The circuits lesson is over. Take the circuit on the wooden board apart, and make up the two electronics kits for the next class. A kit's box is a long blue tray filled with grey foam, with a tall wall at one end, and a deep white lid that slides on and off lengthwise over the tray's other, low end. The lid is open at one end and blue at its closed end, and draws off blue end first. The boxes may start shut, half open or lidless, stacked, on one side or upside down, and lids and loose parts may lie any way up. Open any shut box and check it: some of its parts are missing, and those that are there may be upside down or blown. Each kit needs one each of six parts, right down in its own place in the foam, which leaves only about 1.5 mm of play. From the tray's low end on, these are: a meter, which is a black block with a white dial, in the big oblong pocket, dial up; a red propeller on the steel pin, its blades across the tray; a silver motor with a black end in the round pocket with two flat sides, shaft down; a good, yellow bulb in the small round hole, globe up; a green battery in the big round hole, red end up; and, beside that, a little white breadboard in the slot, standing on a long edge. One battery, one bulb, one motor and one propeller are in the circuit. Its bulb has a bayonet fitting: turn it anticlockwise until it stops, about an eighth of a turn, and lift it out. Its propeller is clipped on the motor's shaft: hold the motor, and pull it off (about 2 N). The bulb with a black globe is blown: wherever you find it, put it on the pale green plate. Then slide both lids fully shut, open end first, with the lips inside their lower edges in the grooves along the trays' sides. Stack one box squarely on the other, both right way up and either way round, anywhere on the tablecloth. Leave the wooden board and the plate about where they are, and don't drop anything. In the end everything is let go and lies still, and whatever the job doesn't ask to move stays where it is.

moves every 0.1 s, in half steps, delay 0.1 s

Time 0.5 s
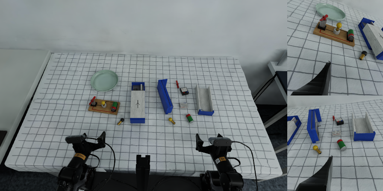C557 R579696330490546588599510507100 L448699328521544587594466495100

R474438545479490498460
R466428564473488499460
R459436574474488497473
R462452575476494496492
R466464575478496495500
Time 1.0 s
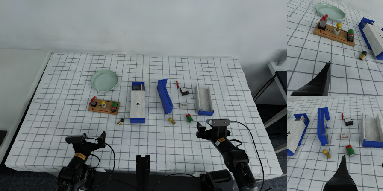C557 R573685340483559579598511513060 L448699328521544587594466495100

R480478551485498496500
R473486552488494497500
R465492558486494498500
R456492571483492497500
R469494552488494499500
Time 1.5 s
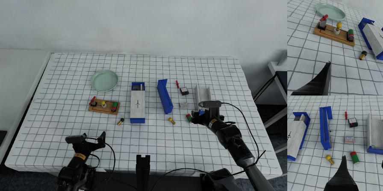C557 R567682352483568571598510514059 L448699328521544587594466495100

R466502551488494499500
R461512558485494496500
R452510568485492496500
R465508549488496499500
R465514547489496496500
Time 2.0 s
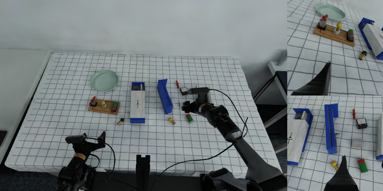C557 R560685364482576562598509517059 L448699328521544587594466495100

R458522552489496496500
R452528562487496495500
R467520544492496497500
R468524541492496497500
R462532546491496495500
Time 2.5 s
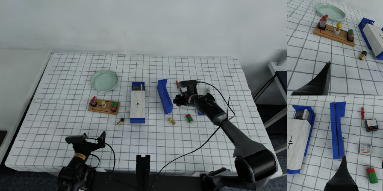C557 R552690375482582555598509519059 L448699328521544587594466495100

R451542556489494494500
R467530539491496495500
R472532535494498496500
R471532533494498496500
R469536534494496496500
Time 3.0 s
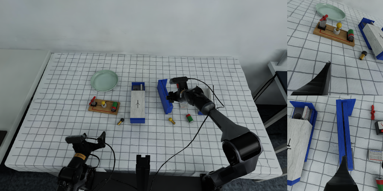C557 R545698382482585549597508521059 L448699328521544587594466495100

R472532530497496497500
R481520522
R482516519499498498500
R485510520
R485510520
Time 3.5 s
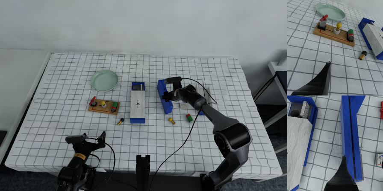C557 R541705386483588545597507522059 L448699328521544587594466495100

R488510517502498499500
R486508517
R487506519
R487506519502498499500
R490502516
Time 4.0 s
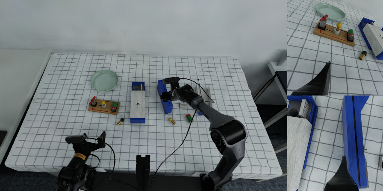C557 R539708388484588544597507522059 L448699328521544587594466495100

R492498510
R494498507
R494496507
R494496507
R494496507
R497496503
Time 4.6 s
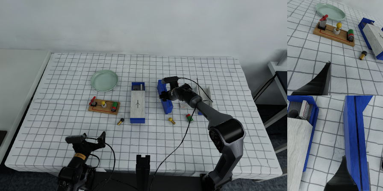C557 R538708389484588544597507523059 L448699328521544587594466495100

R499498503
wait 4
R497512508
R494524516
R491532519
R492534521
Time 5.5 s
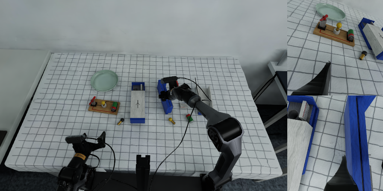C557 R538711391484588544597506523059 L448699328521544587594466495100

R494530520
R496526520
R498516514
R499514512
R499512512
